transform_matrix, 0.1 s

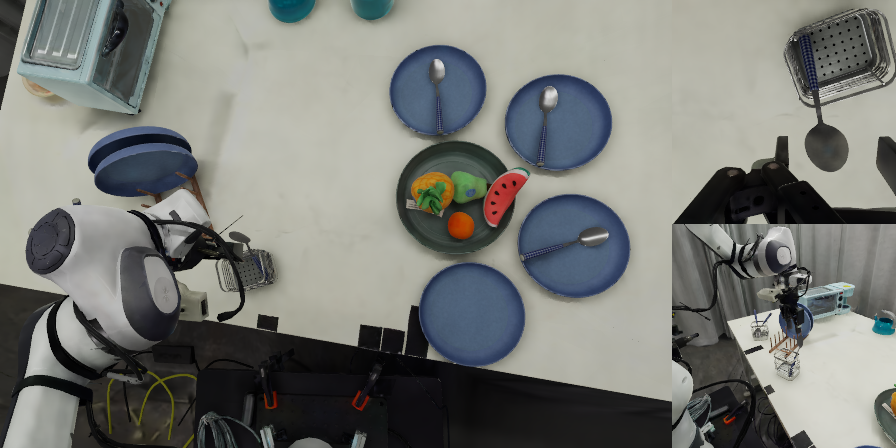R 473 113 220, 3 -11 -99, 10 99 -11, 59. Camera 421 -205 926, 13 15 -98, -2 -99 -15
matrix: -0.994 0.103 0.033 0.473 0.099 0.989 -0.110 0.113 -0.044 -0.106 -0.993 0.220; gripper: 0.059

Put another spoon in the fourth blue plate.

matrix: -0.971 0.128 0.200 0.471 0.089 0.977 -0.194 0.121 -0.220 -0.170 -0.961 0.210; gripper: 0.060
